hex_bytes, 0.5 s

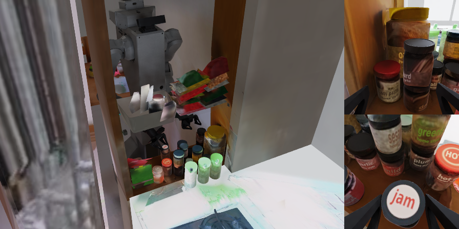R -49 1261 1476, 67 56 -49, -60 1 -80, 53. L 161 1240 1672, 61 1 -79, -79 0 -61, 84. Camera 1374, 0 56 83, 100 0 0

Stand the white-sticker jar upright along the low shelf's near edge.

7647CF85983C7FF7F39DB8008008008008008000DA
